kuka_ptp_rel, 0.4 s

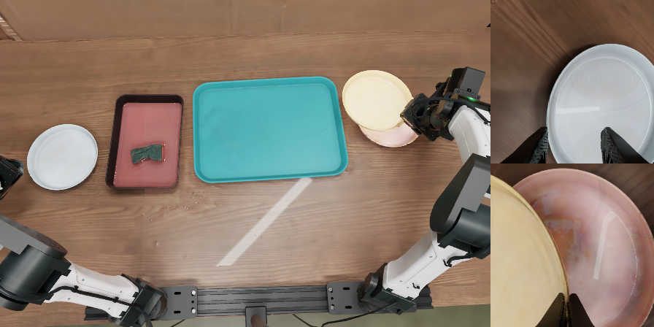R joints -24 112 79 -36 -15 21, 430 -391 80, 44 6 -89, -58 -74 -34, 3. L joints 56 110 80 -36 25 5, 307 579 106, 57 6 -82, 60 -70 37, 35. Camera 30 38 907, 33 -1 -94, -3 -100 0

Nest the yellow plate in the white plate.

R: PTP_REL {A1 -1.77, A2 1.79, A3 2.54, A4 -1.75, A5 -1.32, A6 -2.96}
R: GRIP(0.0)
L: GRIP(34.7)
